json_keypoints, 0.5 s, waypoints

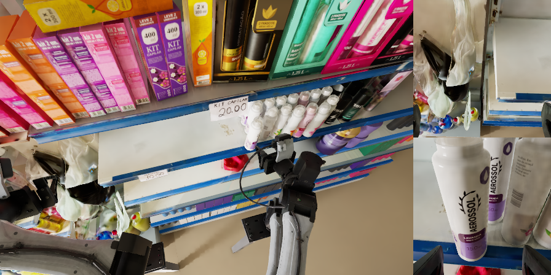R 219 -275 87, 95 9 -29, 9 -100 0, 63. L 188 380 237, 80 1 -60, 4 -100 4, 98. Camera -81 18 707, 53 -14 -84, -25 -97 0
{"right": {"points": [105.0, -286.0, 121.8, 215.5, -234.0, 87.0, 223.2, -316.9, 87.2]}, "left": {"points": [91.8, 378.9, 308.8, 190.3, 321.0, 239.4, 185.8, 439.0, 235.1]}}

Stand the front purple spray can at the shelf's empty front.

{"right": {"points": [106.6, -284.7, 116.9, 217.0, -230.7, 85.1, 226.1, -312.8, 84.7]}, "left": {"points": [91.0, 387.6, 321.3, 191.1, 329.4, 254.3, 188.9, 447.6, 252.7]}}
